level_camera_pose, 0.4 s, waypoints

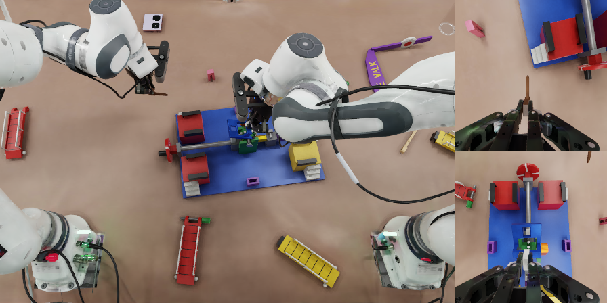R 64 833 405, -24 97 -1, -14 -2 99, 10. L -261 882 551, 4 100 0, -10 0 -100, 9. Camera 1027, -1 94 35, 100 1 0
R516708351476597499486498599010 L435720388504600500490500400009

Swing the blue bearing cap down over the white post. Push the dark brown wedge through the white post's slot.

R514709352475597497486499599000 L435715390500600500455500411000
